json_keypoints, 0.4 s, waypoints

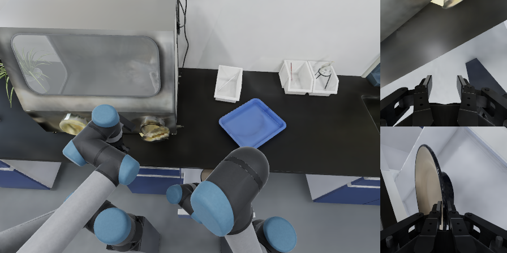R 229 -71 -51, 33 -57 -75, -61 48 -63, 7. L 296 344 240, 8 15 -99, -49 -86 -17, 40. Camera -98 38 1069, 53 0 -85, 4 -100 2
{"right": {"points": [189.8, -2.6, 39.6, 237.3, -77.7, -42.1, 220.8, -64.7, -59.2]}, "left": {"points": [286.7, 326.3, 358.8, 281.6, 318.2, 235.5, 310.8, 369.3, 245.4]}}

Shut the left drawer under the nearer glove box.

{"right": {"points": [217.8, -2.1, -28.3, 276.4, -80.4, -98.5, 268.1, -70.5, -113.7]}, "left": {"points": [286.7, 326.2, 358.7, 281.5, 318.1, 235.4, 310.9, 369.5, 245.4]}}
